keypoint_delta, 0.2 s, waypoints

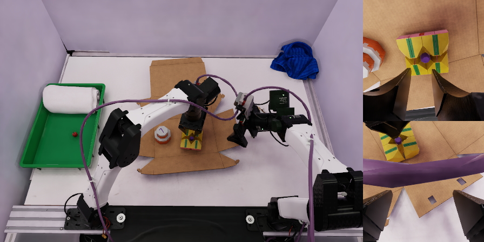R 185 809 466, -76 54 37, 44 0 90, 92. L 33 863 479, 5 97 23, 96 1 -28, 31. Camera 943, 0 85 52, 100 0 0

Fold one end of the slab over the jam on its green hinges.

R462523510491480470470485488 L485464498507499498499500501
